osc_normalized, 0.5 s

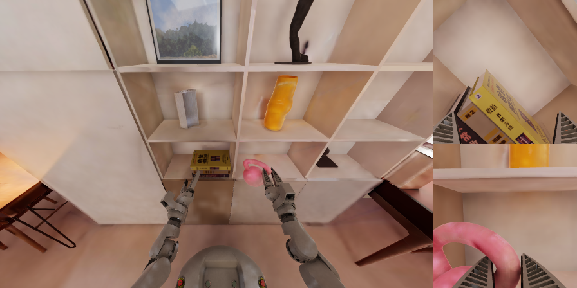R 514 -259 198, 100 0 1, 0 -100 -1, 35. L 518 172 137, 99 -15 -1, -9 -66 75, 119. Base. Camera 52 25 717, 81 1 -59, 0 -100 0

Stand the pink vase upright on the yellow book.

[-0.050, 0.179, 0.060, -0.001, 0.006, 0.069, 1.00, -0.042, 0.071, -0.013, 0.137, -0.041, -0.042, -1.00, 0.000, 0.000, 0.000]
